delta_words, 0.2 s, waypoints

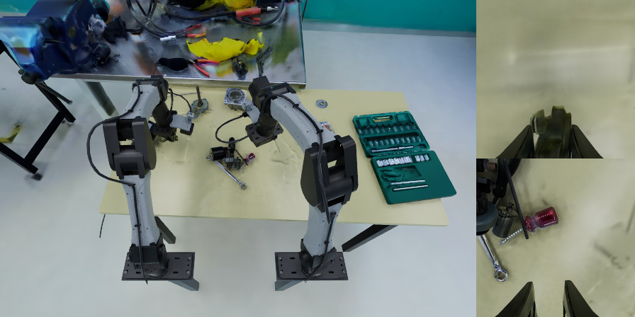R 68 702 484, -11 99 11, 88 5 47, 21. L -253 782 568, 7 100 0, -9 1 -100, 26. Camera 845, 0 86 51, 100 1 0

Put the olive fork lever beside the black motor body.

R left 54 down 42 away 22 tipnear 3 ccw 8 tipleft 2 close 6 L left 1 down 39 near 4 tipnear 2 cw 5 tipright 2 close 26
